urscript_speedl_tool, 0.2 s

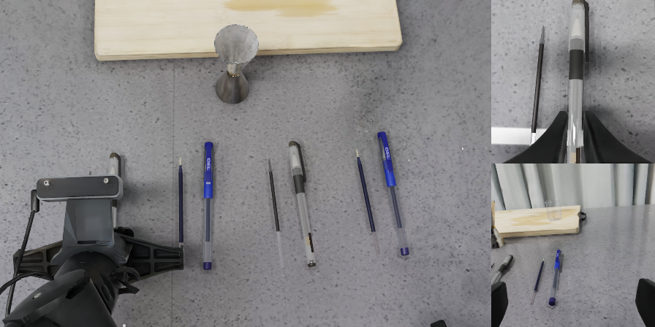R 271 622 39, -14 9 99, 99 9 13, 95. L -107 696 135, -2 89 46, 100 0 4, 10. Camera 718, 5 95 30, 100 -6 0

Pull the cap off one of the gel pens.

speedl(in_tool([0.053, -0.082, 0.047, 0.38, -0.56, -0.58]), a=5) # right
rq_move(36) # right
speedl(in_tool([0.015, 0.028, -0.064, -0.22, 0.13, 0.66]), a=5) # left
rq_move(255) # left
